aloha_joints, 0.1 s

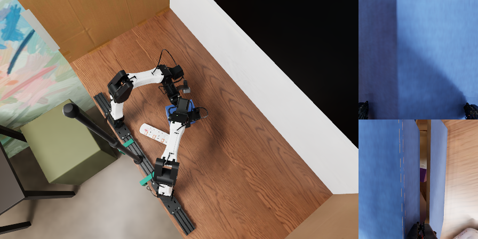R joints 42 102 87 -55 2 61, 313 19 159, 27 18 -95, -30 -92 -26, 0. L joints -4 107 79 -57 47 9, 346 104 140, 0 -72 -69, -25 -67 70, 64. Camera 56 -272 1349, 19 24 -95, 81 -59 1
[-0.074, 1.864, 1.375, -1.002, 0.818, 0.155, 0.67, 0.726, 1.786, 1.522, -0.963, 0.039, 1.065, 0.00]

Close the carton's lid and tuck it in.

[-0.075, 1.891, 1.365, -1.004, 0.788, 0.157, 0.67, 0.715, 1.776, 1.502, -0.959, 0.037, 1.058, 0.00]
